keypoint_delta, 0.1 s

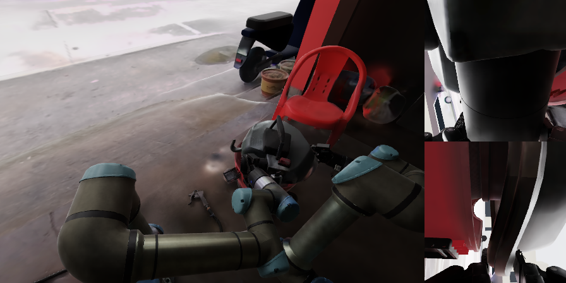R 495 699 633, -84 -4 55, 4 -100 -1, 29. L 148 659 502, -26 41 88, -7 90 -44, 73. Camera 989, 1 72 70, 100 -1 0

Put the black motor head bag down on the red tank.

R497509498501471500499529501 L498508499502464518496535483
